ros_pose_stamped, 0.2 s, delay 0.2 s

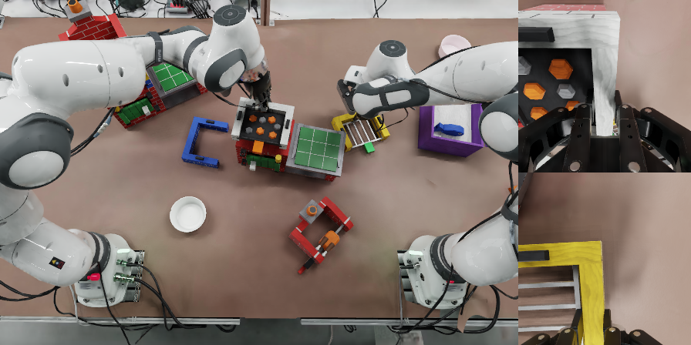R 518 -327 39, 0 0 -100, 95 32 0, 23. L 439 8 226, -2 -25 -97, 98 -19 2, 23. Camera -68 31 1063, 32 0 -95, 1 -100 0
right_pose: {position: {x: 0.5182, y: -0.3269, z: 0.0386}, orientation: {x: 0.583, y: 0.812, z: 0.000, w: 0.002}}
right_gripper: {position: 0.0228}
left_pose: {position: {x: 0.4392, y: 0.0078, z: 0.2260}, orientation: {x: 0.766, y: 0.630, z: -0.089, w: 0.090}}
left_gripper: {position: 0.0230}

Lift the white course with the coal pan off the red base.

right_pose: {position: {x: 0.5181, y: -0.3268, z: 0.0386}, orientation: {x: 0.584, y: 0.812, z: 0.000, w: 0.001}}
right_gripper: {position: 0.0000}
left_pose: {position: {x: 0.4654, y: 0.0159, z: 0.2392}, orientation: {x: 0.764, y: 0.632, z: -0.101, w: 0.079}}
left_gripper: {position: 0.0000}
